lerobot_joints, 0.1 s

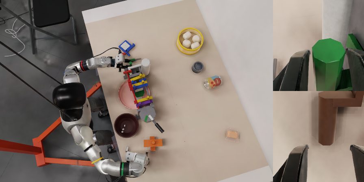R joints -59 -76 43 40 -31 -75 65, 273 -324 61, 14 -7 -99, 48 88 0, 33. L joints 2 41 14 -21 -40 30 -7, 337 241 91, 94 -18 -29, -19 -98 -1, 28. Camera 224 -340 1413, 7 29 -95, 97 -24 0
{"right_j1.pos": -59.0, "right_j2.pos": -75.9, "right_j3.pos": 43.1, "right_j4.pos": 39.5, "right_j5.pos": -31.2, "right_j6.pos": -74.5, "right_j7.pos": 64.8, "right_grip.pos": 39, "left_j1.pos": 1.8, "left_j2.pos": 41.1, "left_j3.pos": 14.4, "left_j4.pos": -21.0, "left_j5.pos": -39.9, "left_j6.pos": 29.9, "left_j7.pos": -7.0, "left_grip.pos": 33}

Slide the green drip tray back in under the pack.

{"right_j1.pos": -59.0, "right_j2.pos": -75.9, "right_j3.pos": 43.1, "right_j4.pos": 39.5, "right_j5.pos": -31.2, "right_j6.pos": -74.5, "right_j7.pos": 64.8, "right_grip.pos": 41, "left_j1.pos": 1.3, "left_j2.pos": 41.0, "left_j3.pos": 12.9, "left_j4.pos": -21.5, "left_j5.pos": -39.7, "left_j6.pos": 28.6, "left_j7.pos": -7.5, "left_grip.pos": 34}
